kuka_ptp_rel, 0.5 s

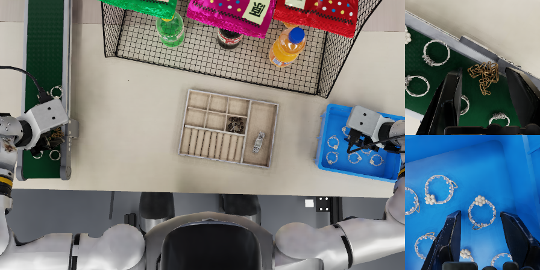R joints -47 -87 83 37 45 -19 61, 228 -341 15, 14 31 -94, 91 -42 0, 38. L joints -70 104 -86 5 -40 14 -65, 220 323 88, 11 -23 -97, -87 -49 1, 39. Camera 142 14 866, 9 -1 -100, 0 -100 0

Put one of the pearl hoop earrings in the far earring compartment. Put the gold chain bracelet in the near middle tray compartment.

R: PTP_REL {A1 -0.12, A2 -0.04, A3 0.07, A4 0.03, A5 0.05, A6 0.00, A7 0.13}
R: GRIP(17.7)
L: PTP_REL {A1 -0.10, A2 -0.10, A3 0.04, A4 -0.17, A5 0.16, A6 0.06, A7 0.21}
L: GRIP(19.3)
